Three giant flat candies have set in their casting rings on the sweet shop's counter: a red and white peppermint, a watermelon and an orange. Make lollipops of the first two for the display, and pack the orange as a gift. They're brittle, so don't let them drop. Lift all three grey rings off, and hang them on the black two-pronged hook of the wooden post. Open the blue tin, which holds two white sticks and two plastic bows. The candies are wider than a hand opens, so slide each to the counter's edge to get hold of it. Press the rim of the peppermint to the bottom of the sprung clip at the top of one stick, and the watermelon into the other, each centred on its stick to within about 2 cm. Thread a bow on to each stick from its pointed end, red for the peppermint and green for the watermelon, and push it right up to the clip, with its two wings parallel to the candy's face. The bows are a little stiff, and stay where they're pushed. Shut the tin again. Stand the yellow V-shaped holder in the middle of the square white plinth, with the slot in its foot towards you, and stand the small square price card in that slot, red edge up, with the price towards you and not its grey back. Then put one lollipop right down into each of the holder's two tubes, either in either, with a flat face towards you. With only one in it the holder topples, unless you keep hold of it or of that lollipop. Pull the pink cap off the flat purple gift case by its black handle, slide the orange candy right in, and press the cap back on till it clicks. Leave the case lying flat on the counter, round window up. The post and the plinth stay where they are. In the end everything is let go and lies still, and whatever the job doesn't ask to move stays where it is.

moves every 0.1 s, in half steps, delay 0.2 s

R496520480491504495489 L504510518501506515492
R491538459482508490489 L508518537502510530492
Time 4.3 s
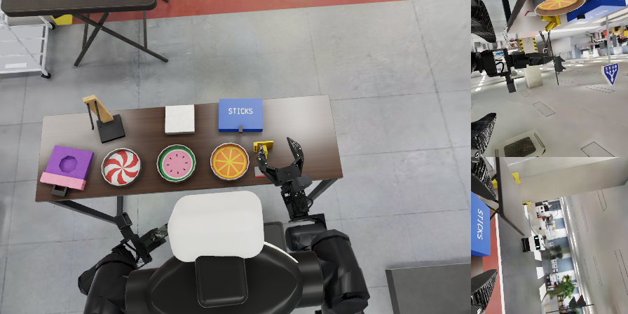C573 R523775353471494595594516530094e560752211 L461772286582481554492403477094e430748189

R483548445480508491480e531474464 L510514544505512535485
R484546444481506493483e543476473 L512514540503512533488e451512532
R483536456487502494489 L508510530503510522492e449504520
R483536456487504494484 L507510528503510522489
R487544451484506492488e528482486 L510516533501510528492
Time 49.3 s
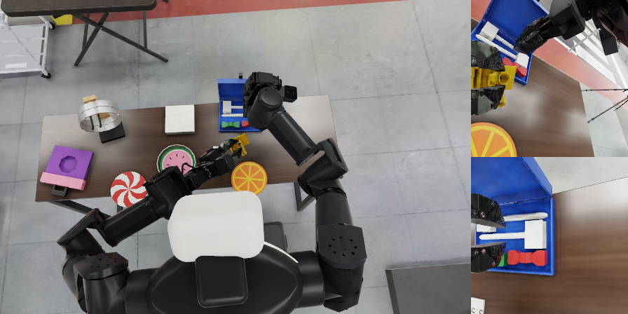C573 R501803385478597508499508400022e549729303 L496790349556552565548544424019e394744254

L431498533479472480490
L428500536479472480490
L434500538482472479490
L431502540482470479490
L434504538482470479490
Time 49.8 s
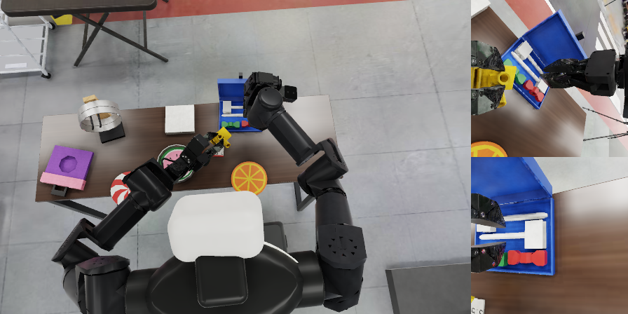C573 R501803385478597508499508400022e549729303 L478791356550555567571518432019e393746248

L433504540482470479490e527518490
L436506539482470479490e532520494
L436506539483470477490
L435506541484468478490
L432506542484468478490
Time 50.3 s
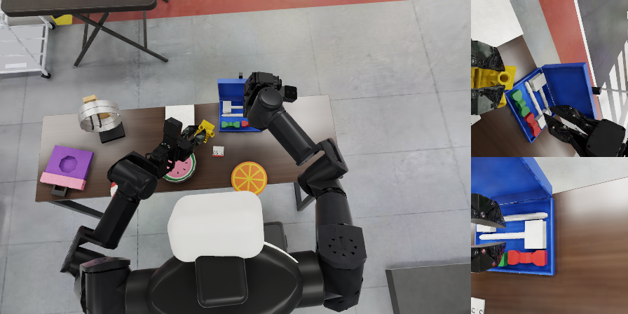C573 R501803385478597508499508400022e549729303 L462793365543559569588492452019e399749246

L438506540484470478490
L437504542486470480490
L460498529494480487490
L468498525496484488490
L466500524492482487490
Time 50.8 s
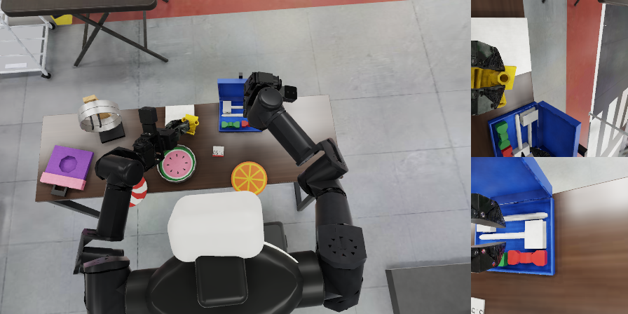C573 R501803385478597508499508400022e549729303 L448796373536562570593472477019e405751248

L462500525493482489490
L473494522497486490490
L478496516497488490490
L480496514497488490490
L483496513496490492490
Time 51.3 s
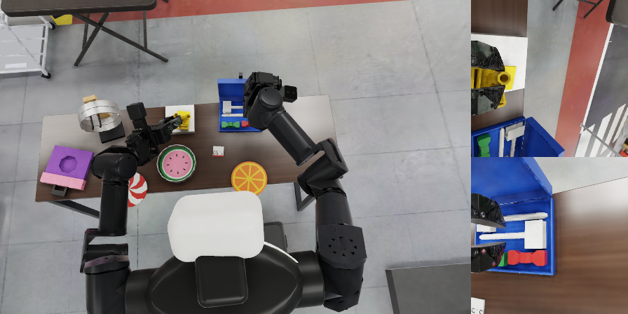C573 R501803385478597508499508400022e549729303 L440797378532563571592462492019e408752252

L485496512496492492490
L485494512498490493490
L483496511498490495490e492496506
L488496511498492495490e487494506
L489498507
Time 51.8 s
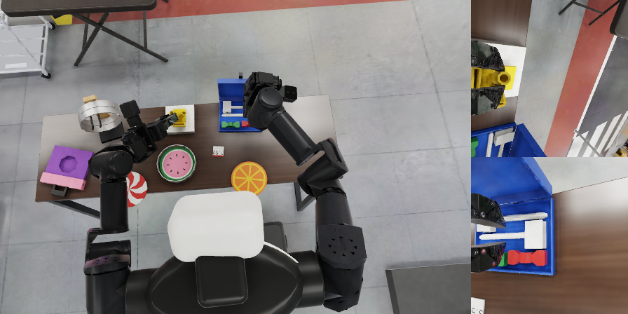C573 R501803385478597508499508400022e549729303 L436797380530563571590456502019e410752253

L499496504
L499496502
L499496504
L499496504
L499496502
hold
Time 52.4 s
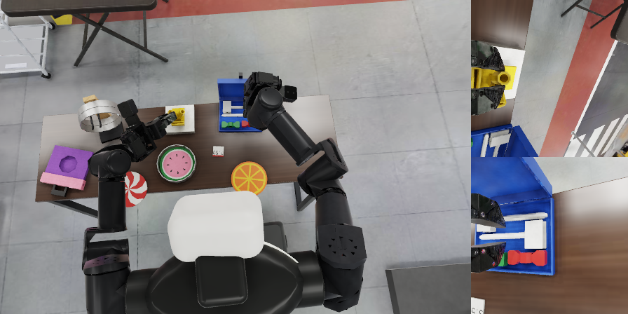C573 R501803385478597508499508400022e549729303 L435797381529564571589454504019e409751254

hold
L500504500500496500490
L501510498501492498490
L506512496501494498490
L502514494500494500490
L501512496500492500490e498504487
L504514495500494500490e492502487
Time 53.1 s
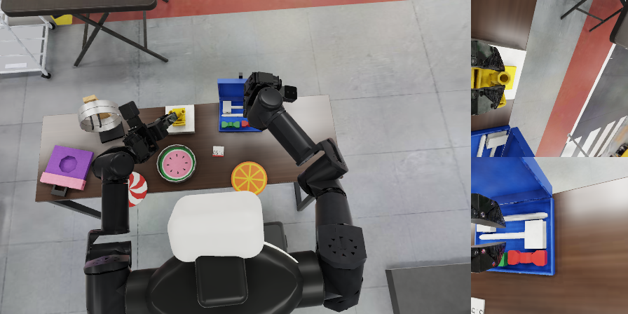C573 R501803385478597508499508400022e549729303 L436799381527563573588454507019e410752253

L502512494
L501508496
L499504497
hold
hold
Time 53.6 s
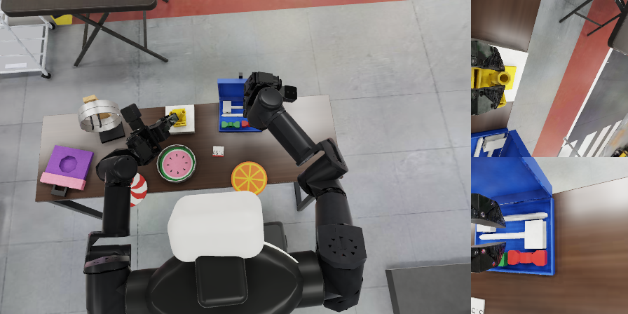C573 R501803385478597508499508400022e549729303 L436800381524563574588454510019e410753251

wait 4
L500500500500500500514
L500500500500500500513
L500500500500500500511
L500500500500500500505
hold
hold
hold
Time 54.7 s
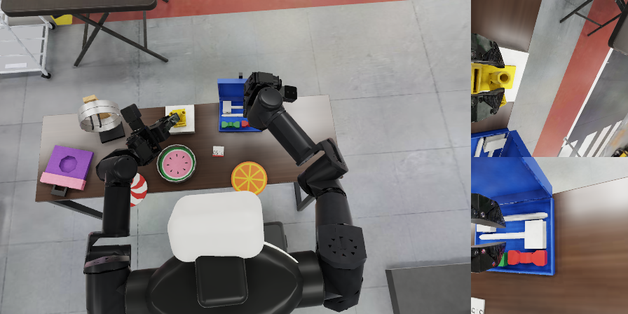C573 R501803385478597508499508400022e549729303 L436800381524563574588454510030e409753250

hold
L494484481
L488470462
L485470465497510508500
L488478473495522513500
L488480481494528517500
L490484480493530519500
L492490480493532519500
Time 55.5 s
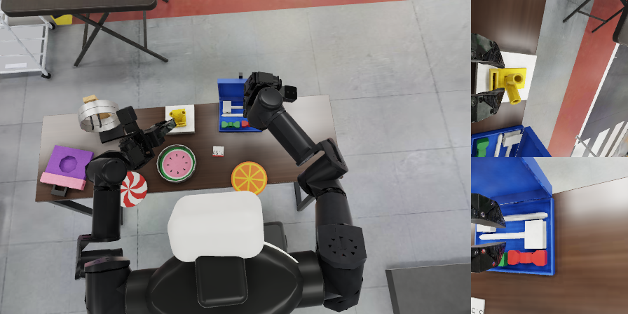C573 R501803385478597508499508400022e549729303 L434796372528567569591460503030e403751248

L491496478493532519500
L488502479493530519500
L489504477493530519500
L491506478493532521500
L490506480493532521500
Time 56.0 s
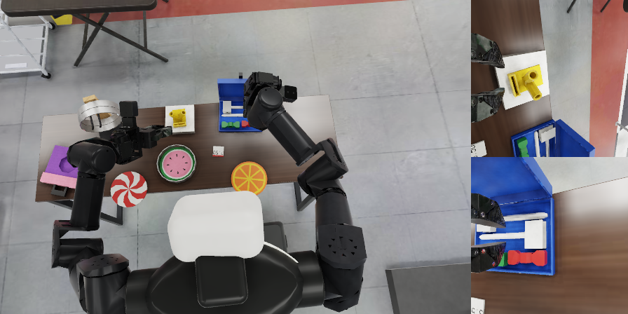C573 R501803385478597508499508400022e549729303 L432795366534576555594474478030e392742255

L490508480493532521500
L488510479493530521500
L489510477493532521500e470446532
L489508477491532520500e474444531
L486510478493530521500
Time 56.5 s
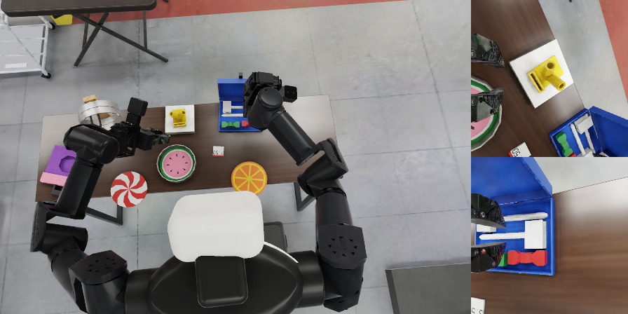C573 R501803385478597508499508400022e549729303 L430798360534585540588486455030e384732262

L490510480493532519500
L493508478493530519500
L491504484495524515500
L496502488496520511500
L493500495499512508500
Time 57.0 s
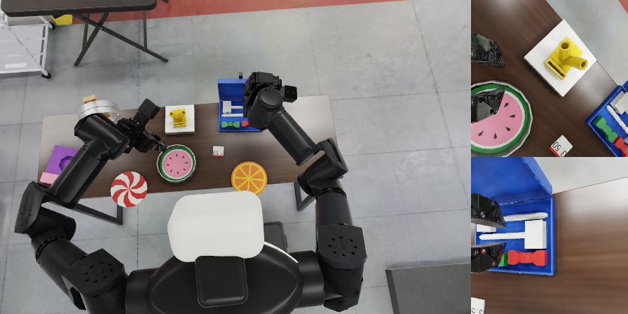C573 R501803385478597508499508400022e549729303 L428801353528593524573495432030e380720269

L498498495499512508500
L495500490497514509500
L498500489497516509500
L497500490497516509500
L497500497498510506500e498480512
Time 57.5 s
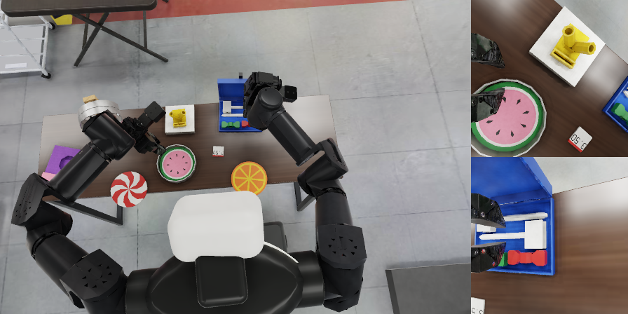C573 R501803385478597508499508400022e549729303 L427802350523596517564499423030e380716272

L499498502
L497498503
hold
hold
hold
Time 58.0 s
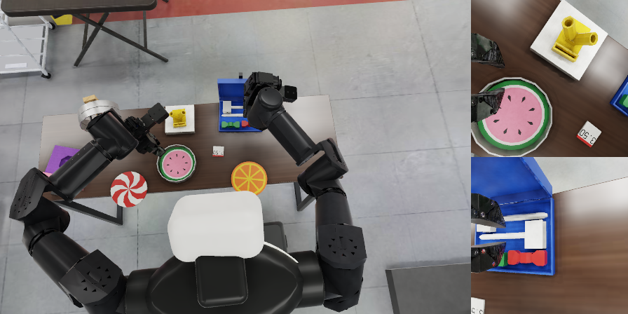C573 R501803385478597508499508400022e549729303 L426802349521597515559499419030e379713274

hold
L504506501
L506514502
L508520501
L506522500
L506516502
L504516501
L504518501
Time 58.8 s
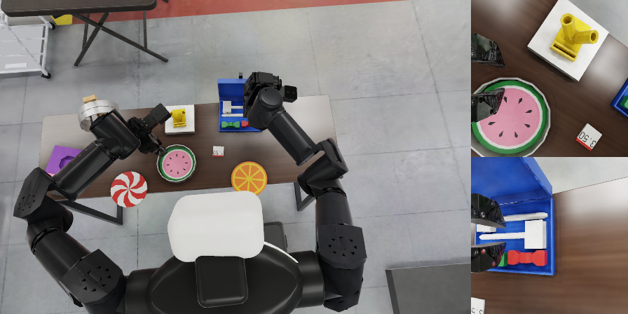C573 R501803385478597508499508400022e549729303 L427805350521597515559500419030e381715275

L504520499
L504518501
L504516501
L502516501
L504516501
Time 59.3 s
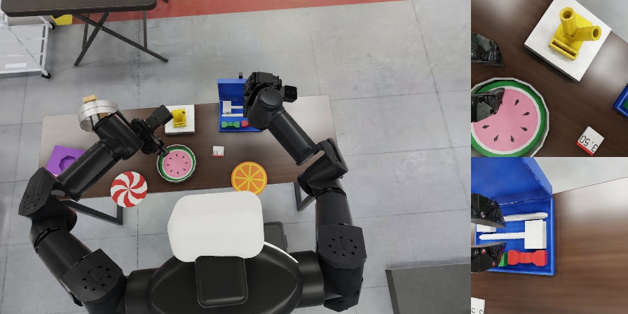C573 R501803385478597508499508400022e549729303 L428809351521597515559500419030e382716275

L503510499
L503506499500500500470
L501502498500500500470
L502502501500500500478
L502500501500500500495
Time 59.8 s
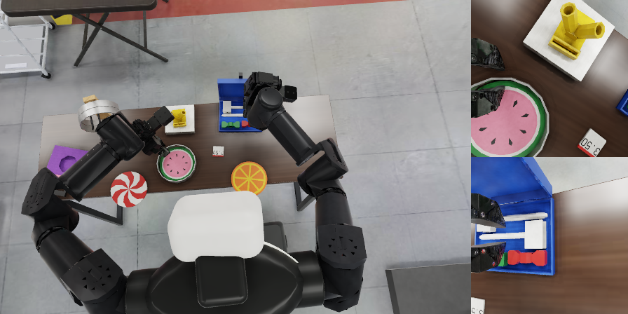C573 R501803385478597508499508400022e549729303 L429811351521597515559500419014e383717276

hold
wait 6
L501500484
L502498469
L502498452
L502498446
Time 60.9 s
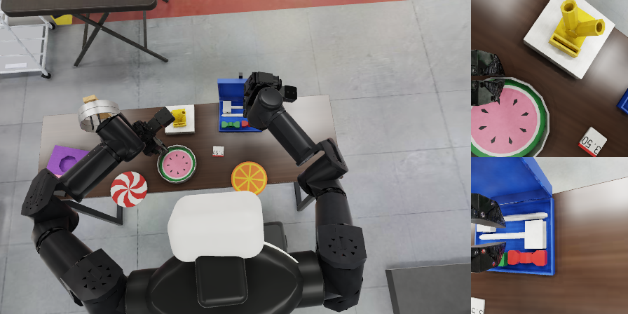C573 R501803385478597508499508400022e549729303 L429811349521597515559500419003e382718274

L504498440
L504498440
L502500450
L502500458
L502494477
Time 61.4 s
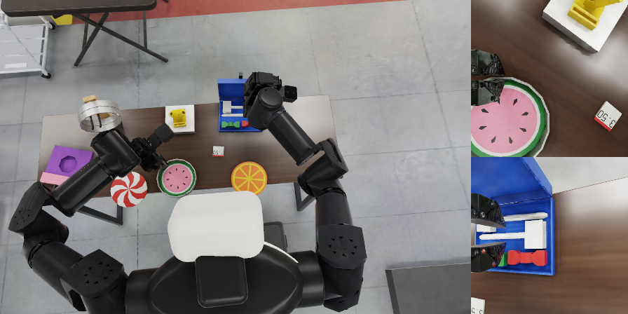C573 R501803385478597508499508400022e549729303 L430811335520597515559500419003e377719266

L500490494
L499474504
L499458502
L502428507
L502406507
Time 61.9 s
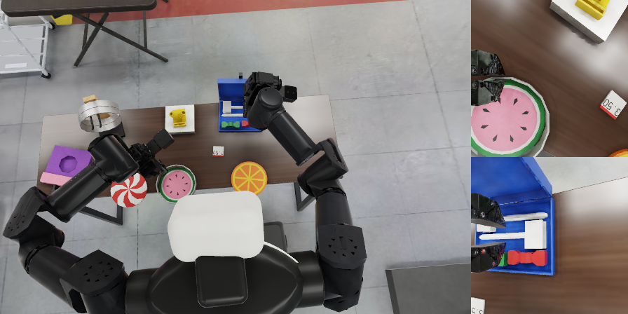C573 R501803385478597508499508400022e549729303 L430808330520597514559499419003e375718263

L501436511e489468507
L501476509e492480504
L496500499
hold
L497498501
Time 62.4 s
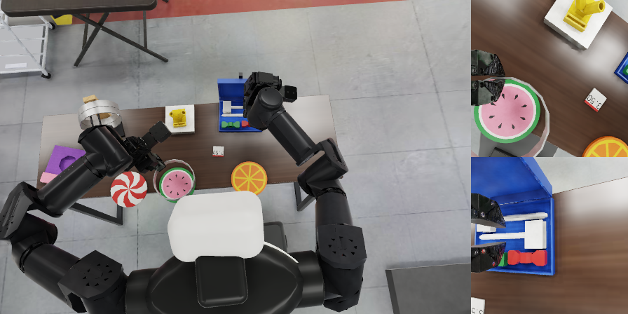C573 R501803385478597508499508400022e549729303 L430796331521597515559500419003e373713264

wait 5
L482494504515494499498
L466486507532490500498
L456486499534488499498
L463486498535488497498
L457486496534486499498
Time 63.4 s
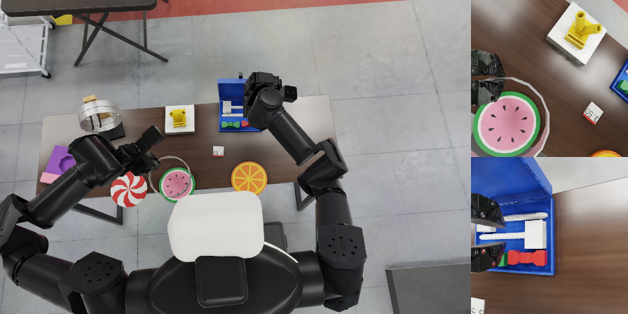C573 R501803385478597508499508400022e549729303 L425793334520593531563512423003e368711255

L458488492532488500498
L458488492532488500498
L458488494532488500498
L459492490532488500498
L460494488532488498498
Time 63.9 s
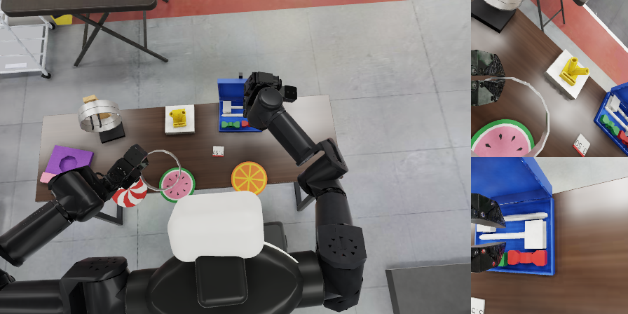C573 R501803385478597508499508400022e549729303 L415787336515577562572535440003e360700236

L460496488532488498498
L455498489532488500498
L459496490532488500498
L458496492530486500498
L460494494532486500498
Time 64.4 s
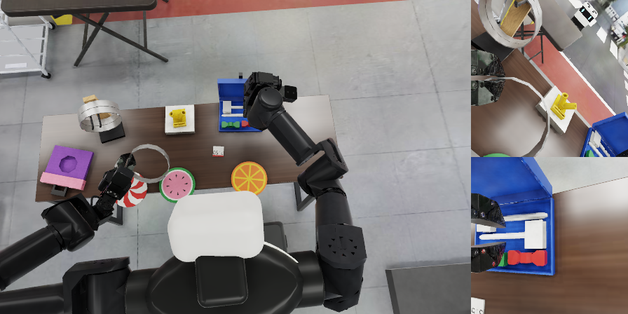C573 R501803385478597508499508400022e549729303 L405783337508554584578549461003e358692228

L461492497534488499498
L463494496532488498498
L461494497532488500498
L462492500534488499498
L460492499534488499498
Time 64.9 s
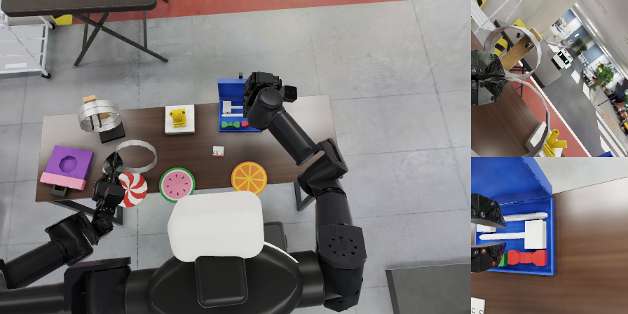C573 R501803385478597508499508400022e549729303 L393778337497524597582557489003e359699227

L462492500534488499498
L461490501534488499498
L460488505532488498498
L457484508532488500498
L447482518519492500498e522538499
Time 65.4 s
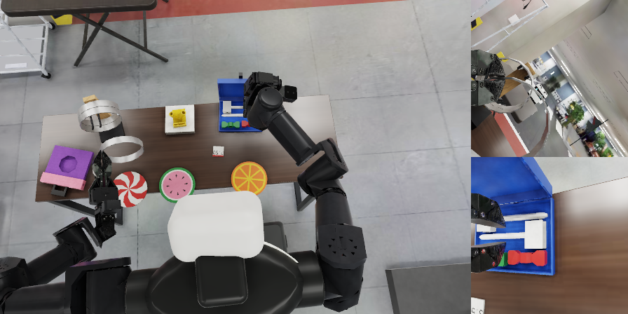C573 R501803385478597508499508400022e549729303 L382774337484489598582554519003e365716228

L438482527e506510496
L440482521
L460496537
L475504555
L486500540
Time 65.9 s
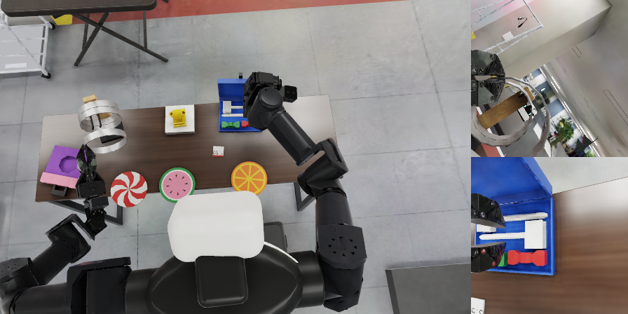C573 R501803385478597508499508400022e549729303 L369770342480479596581552528003e369723229

L488500534
L487504538
L492500529
L494500523
L494504523
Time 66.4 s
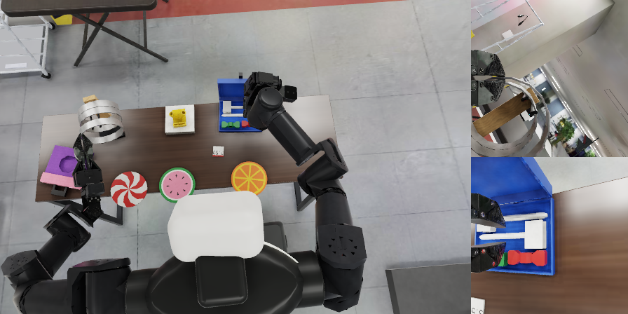C573 R501803385478597508499508400022e549729303 L365772352480479596581552528003e372729234

L492504523
L494504517
L498500512
L499502508
L497508508
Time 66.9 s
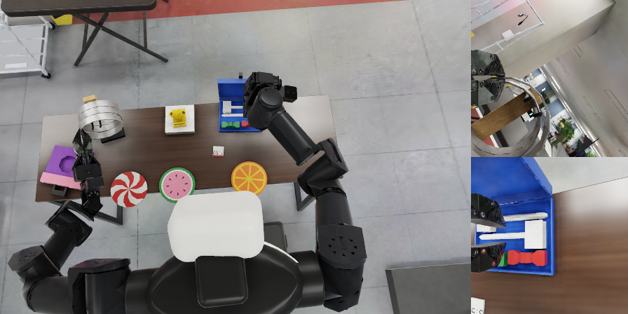C573 R501803385478597508499508400022e549729303 L363773356480479596581552528003e375732237

L499512508
L499510510
L500504506
hold
hold
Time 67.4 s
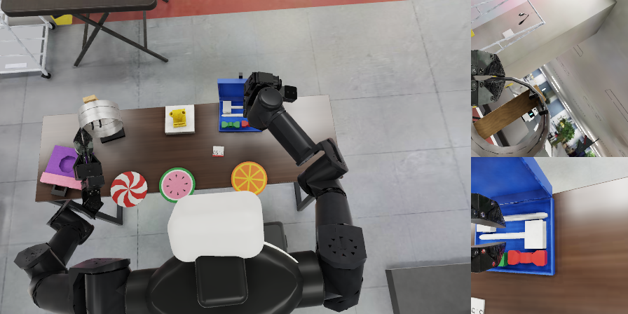C573 R501803385478597508499508400022e549729303 L362776358480479596581552528003e378734240

hold
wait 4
L502500501500500500524
L502500501500500500524
L500500500500500500520
L500500500500500500509
